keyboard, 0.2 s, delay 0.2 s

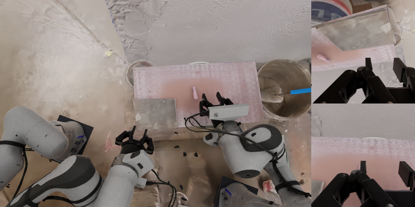R 258 802 177, -10 57 82, 99 1 12, 57. L -33 783 30, 18 76 63, -96 0 28, 42. Camera 1242, 4 98 18, 100 -4 0

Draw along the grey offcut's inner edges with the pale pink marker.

R> a1 x1
